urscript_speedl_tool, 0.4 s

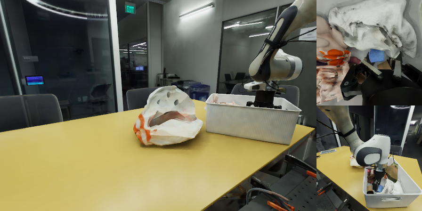R 503 285 719, 1 100 -1, 61 -1 -79, 78. Camera 341, 0 25 97, 100 1 0

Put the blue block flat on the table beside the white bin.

speedl(in_tool([-0.001, 0.001, 0.022, 0.00, 0.00, 0.00]), a=5)
rq_move(21)
